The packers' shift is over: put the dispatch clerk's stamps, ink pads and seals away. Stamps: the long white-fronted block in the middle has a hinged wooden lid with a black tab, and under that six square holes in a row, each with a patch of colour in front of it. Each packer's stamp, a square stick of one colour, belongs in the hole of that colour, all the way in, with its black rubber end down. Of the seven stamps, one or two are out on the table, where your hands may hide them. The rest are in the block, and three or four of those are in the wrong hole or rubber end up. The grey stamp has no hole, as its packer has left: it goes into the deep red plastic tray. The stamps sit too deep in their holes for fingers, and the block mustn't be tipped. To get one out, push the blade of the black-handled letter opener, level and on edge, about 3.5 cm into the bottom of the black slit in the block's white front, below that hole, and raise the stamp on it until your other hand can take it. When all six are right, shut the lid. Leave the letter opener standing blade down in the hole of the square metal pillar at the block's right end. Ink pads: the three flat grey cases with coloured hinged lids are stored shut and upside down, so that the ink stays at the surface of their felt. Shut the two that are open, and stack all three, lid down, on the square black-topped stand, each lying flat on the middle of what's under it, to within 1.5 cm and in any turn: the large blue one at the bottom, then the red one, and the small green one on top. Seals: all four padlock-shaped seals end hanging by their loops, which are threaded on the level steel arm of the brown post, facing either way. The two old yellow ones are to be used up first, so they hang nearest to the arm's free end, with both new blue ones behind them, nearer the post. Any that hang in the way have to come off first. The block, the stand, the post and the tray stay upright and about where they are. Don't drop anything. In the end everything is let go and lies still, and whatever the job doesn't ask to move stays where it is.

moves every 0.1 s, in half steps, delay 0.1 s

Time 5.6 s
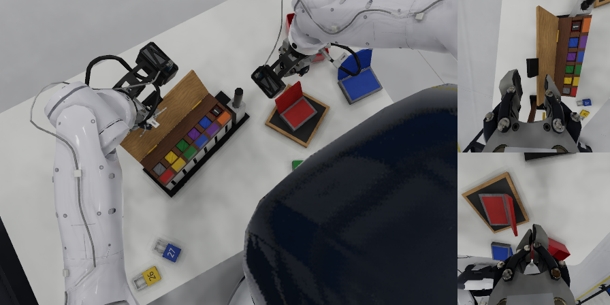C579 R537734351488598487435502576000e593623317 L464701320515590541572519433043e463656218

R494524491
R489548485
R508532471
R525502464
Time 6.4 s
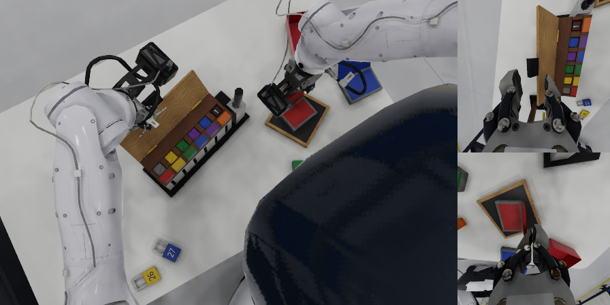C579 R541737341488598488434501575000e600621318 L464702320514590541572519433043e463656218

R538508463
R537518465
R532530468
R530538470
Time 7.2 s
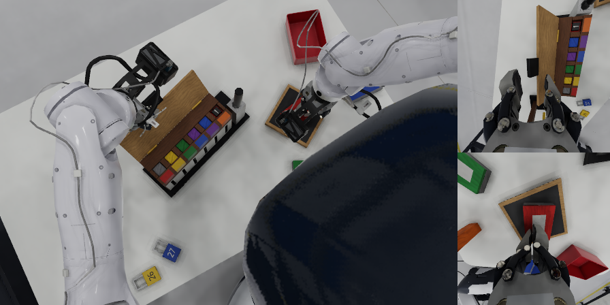C579 R551745330488598487434502575000e607622318 L464702320514590541572519433043e463656218

R499490502505500493540
R494478501511500488540
R487482498517498483540
R484494499520498478540
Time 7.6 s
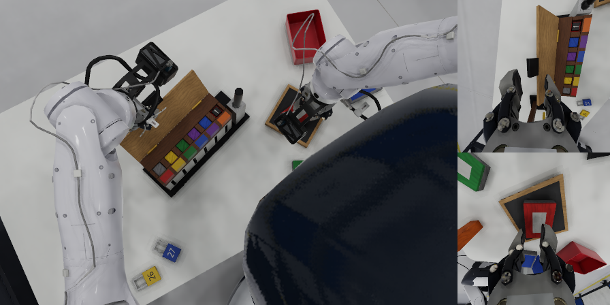C579 R551743331495600493435502576035e604621318 L464702320514590541572519433043e463656218

R482498495519498476537
R482500495519498476524
R484500499521498476509
R485502497521498476500
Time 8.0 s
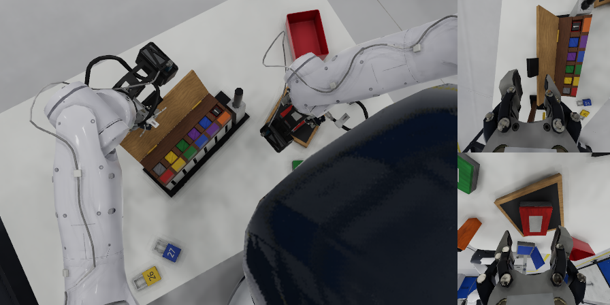C579 R548743330513599508435502576077e593621317 L464702320514590541572519433043e463656218

R483502496521498476500
R485502497521498476500
R491502496512498486500
R495504497
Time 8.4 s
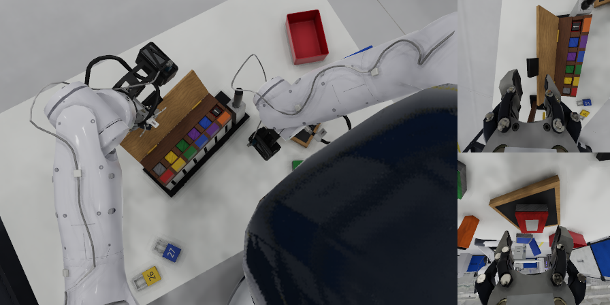C579 R545742330528593522435502576077e581625313 L464702320514590541572519433043e463656218

R502502504e506508502
Re507508500
hold
R503500502
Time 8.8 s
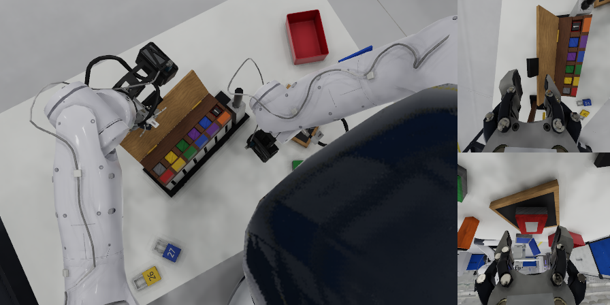C579 R545743329529593523435501576077e580626312 L464702320514590541572519433043e463656218

hold
hold
hold
hold
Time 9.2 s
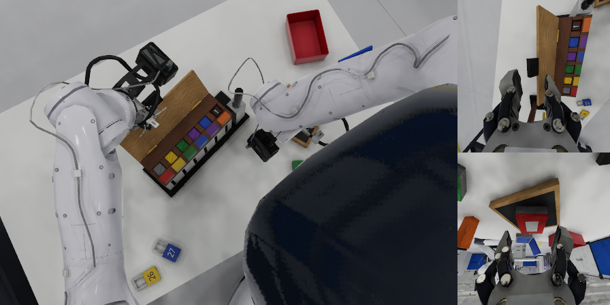C579 R545743330529593523435502576077e581626312 L464702320514590541572519433043e463656218

hold
R507514505
R513528509500502500500
R516538509
R514540507
R508524503498500499460
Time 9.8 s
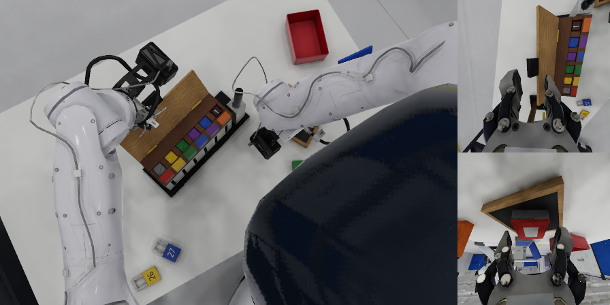C579 R547748332529593523436501576077e581629312 L464702320514590541572519433043e463656218

R504508498498500499460
R498502499500500500460
R497502498500500500460
R497500498500500500460
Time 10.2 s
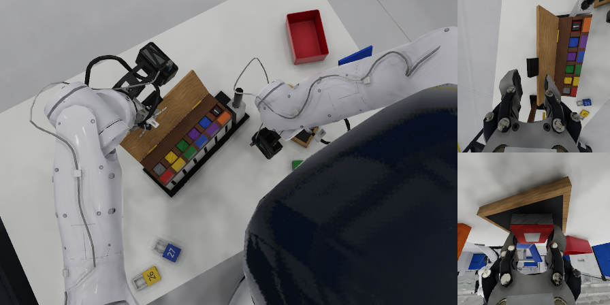C579 R548750332530593523436502576057e581631311 L464702320514590541572519433043e463656218

R497500498500500500460
R490484486
R481468478
R465476463501502503490
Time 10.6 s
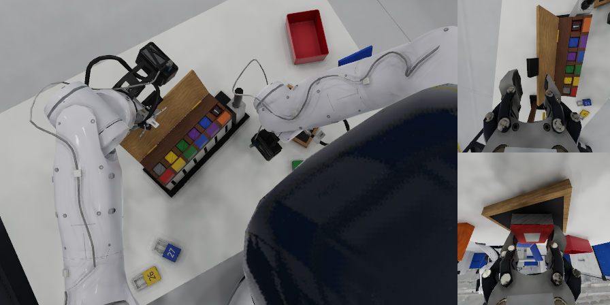C579 R548748330530593522436503577057e580631311 L464702320514590541572519433043e463656218

R453490455501504503490
R451498444
R453500445500502500490e473524479
R453500448500504500490e474528477
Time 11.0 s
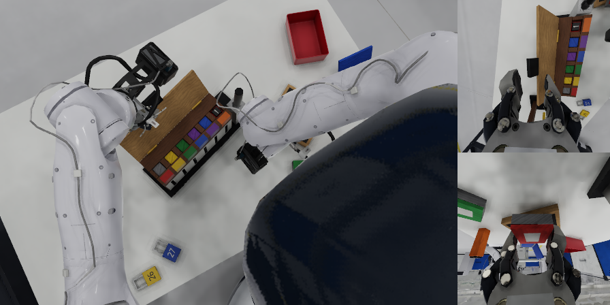C579 R539746321530593522437502578057e575631308 L464702320514590541572519433043e463656218

R453502445
R454502447500504500490
R454500447
R453500445500504500490
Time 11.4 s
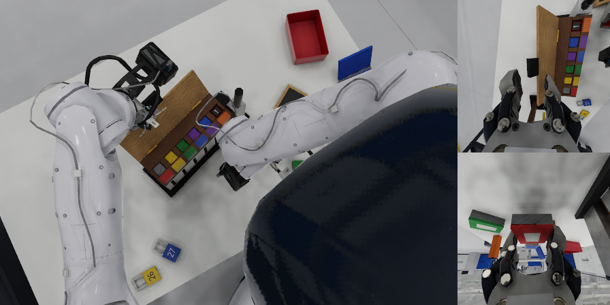C579 R530746311531593521440502580057e569635303 L464702320514590541572519433043e463656218

R453500445
R453500445502504501490
R454500447
R454502447500504500490
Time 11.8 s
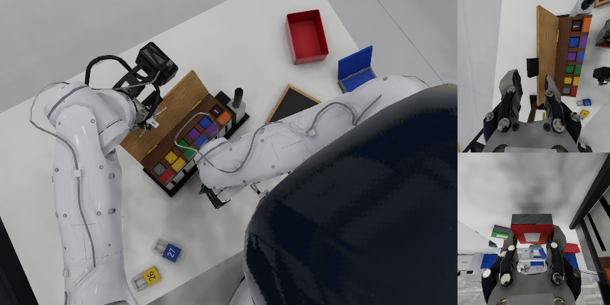C579 R521746300531593521442502581057e562639296 L464702320514590541572519433043e463656218

R454502447
R455504445499504502490
R455508445
R474506467
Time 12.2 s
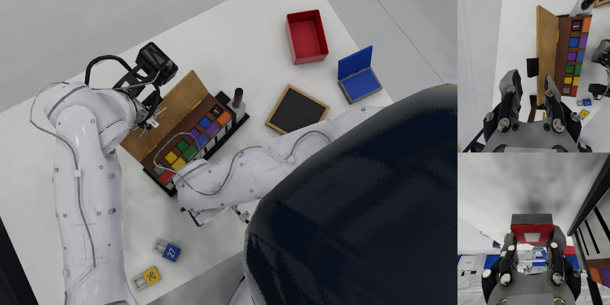C579 R510747288531593520444501583057e555643285 L464702320514590541572519433043e463656218

R485522480
R489536488501502498490
R491532484
R496518488
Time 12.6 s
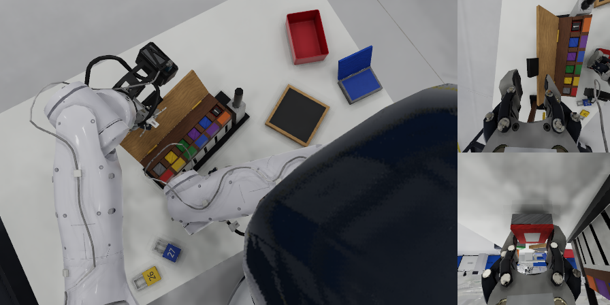C579 R508752285532593519445502583057e552647277 L464702320514590541572519433043e463656218

R498510499
R501506503500500500516
R500502500500500500516
R500500500500500500514
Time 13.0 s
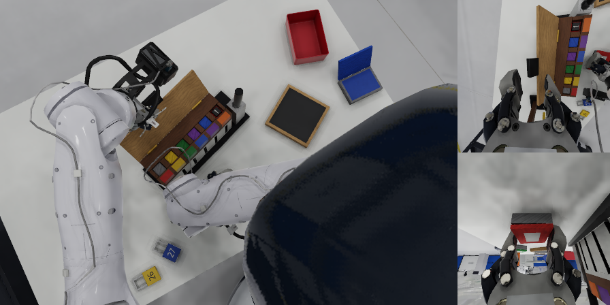C579 R508754284532593519445502583063e551649274 L464702320514590541572519433043e463656218

R502500501500500500505
hold
hold
hold
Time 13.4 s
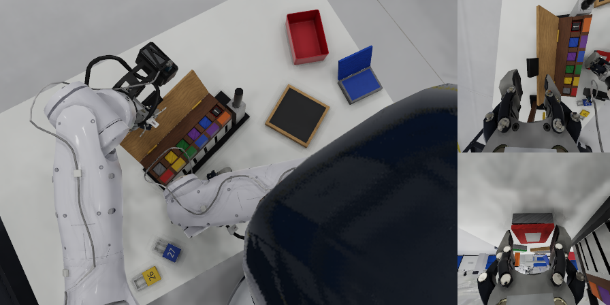C579 R508754284532593519445502583072e552648274 L464702320514590541572519433043e463656218

hold
R499472502
R500444500
R497456505
R497484505
hold
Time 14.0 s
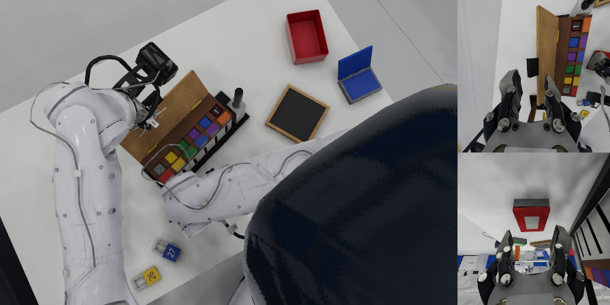C579 R507747285531593519445501583072e552644280 L464702320514590541572519433043e463656218

hold
hold
R523494513499502502460
R542486527498502503460
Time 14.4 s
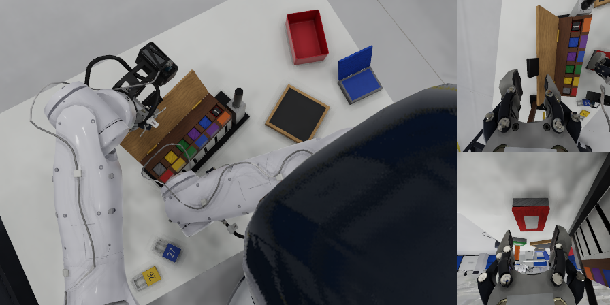C579 R508747285531593519445502583066e553643282 L464702320514590541572519433043e463656218

R553482544497502505460
R553480544497502505460
R554480542497502505470
R552482541498502506487
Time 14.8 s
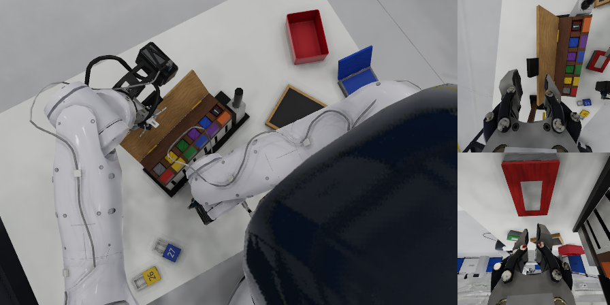C579 R519743292529594516446502584007e562637296 L464702320514590541572519433043e463656218

R551482542498502506500
R553482544497502505500e549460548
R552484548497502505500e553462544
R551484550498502506500
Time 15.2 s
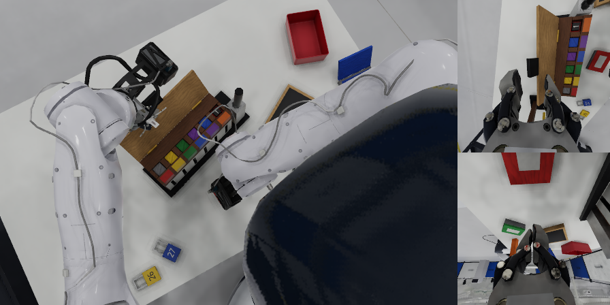C579 R529740299525596513447502585000e572631307 L464702320514590541572519433043e463656218

R549486548498502506500
R549488548497502505500
R547488552497502505500
R545490555497502505500
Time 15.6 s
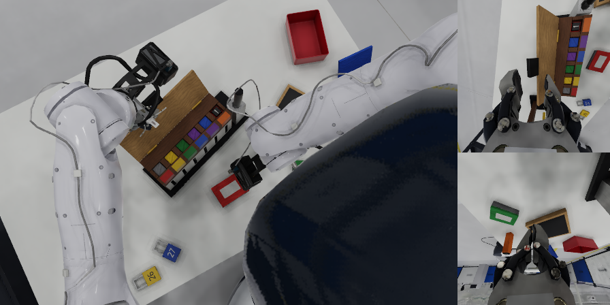C579 R539738309520597511448501585000e584625313 L464702320514590541572519433043e463656218

R543492554497502505500
R545492555497504505500
R543492554497504505500e563494512
R542492556499504504500e562496509
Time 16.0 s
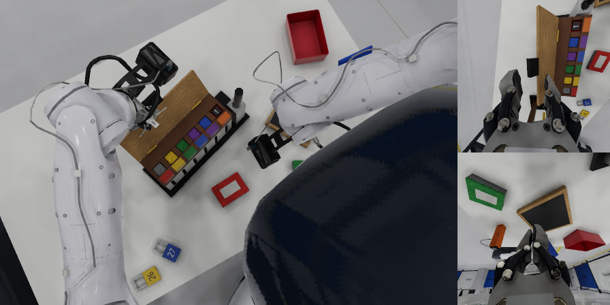C579 R547736320517598508449502586000e595622317 L464702320514590541572519433043e463656218

R542494551497504505500
R542494551495502507500
R542494558498504506500
R543494561498504503500
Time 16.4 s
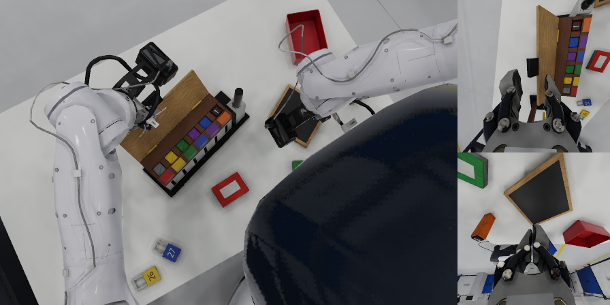C579 R555735330513599506450502587000e606620318 L464702320514590541572519433043e463656218

R538496561498502503500
R536496564498504506500
R535498563498504506500
R535500565
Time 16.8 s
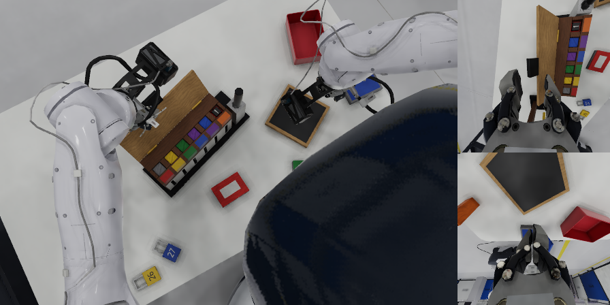C579 R562734342509600503451502587000e613619318 L464702320514590541572519433043e463656218

R533500564498504503500e519512496
R532502563497504505500e517516497
R532504563497504505500
R533504562498504503500
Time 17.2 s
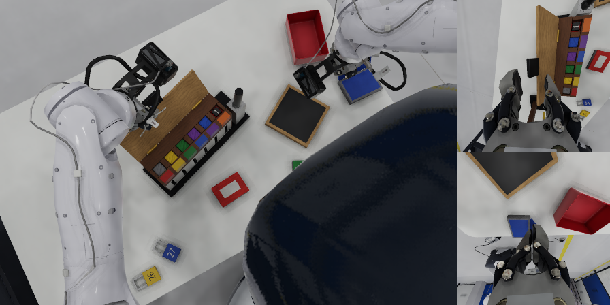C579 R568734355505600501452502588000e616621318 L464702320514590541572519433043e463656218

R530504559
R522504549499502502500
R516502537498502503500
R510502521
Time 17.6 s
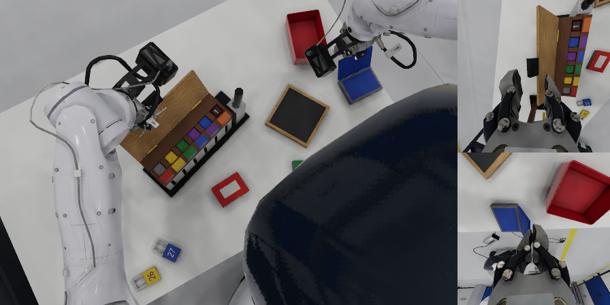C579 R573735365503600499454502589000e614623318 L464702320514590541572519433043e463656218

R509502516
R507502517e482496502
R508502520499500502500e482494502
R508500520
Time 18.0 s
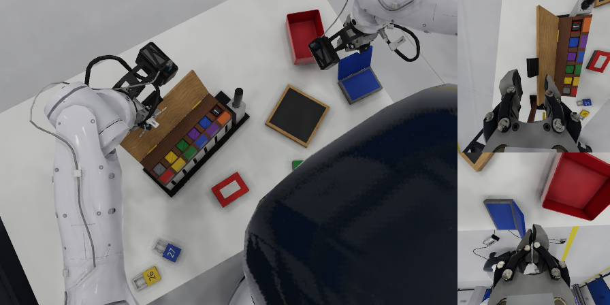C579 R575735369501600498454502589000e612623318 L464702320514590541572519433043e463656218

R507498517
R508500513
R508502513499500502500
R508502510
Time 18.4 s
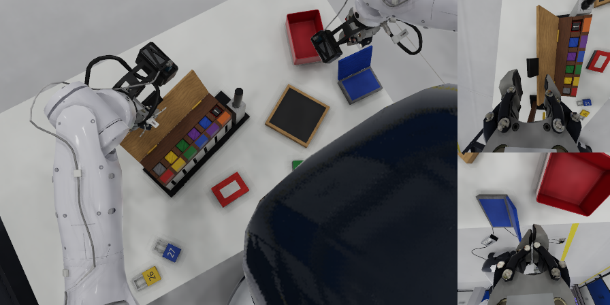C579 R576735372501600498454502589000e610624318 L464702320514590541572519433043e463656218

R507502505e487496501
Re487494501
R501498506
R498498503
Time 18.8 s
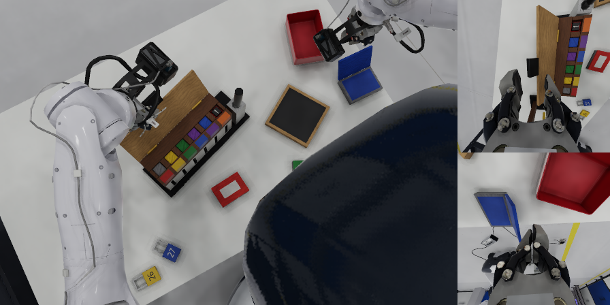C579 R577736373500600498454502589000e609623318 L464702320514590541572519433043e463656218

hold
hold
hold
R498526496
R493550493
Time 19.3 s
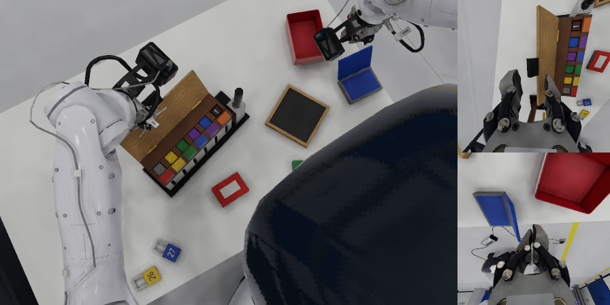C579 R577736374500600498454502589000e609624318 L464702320514590541572519433043e463656218

R507532473
R518500459
R522480457
R521476459
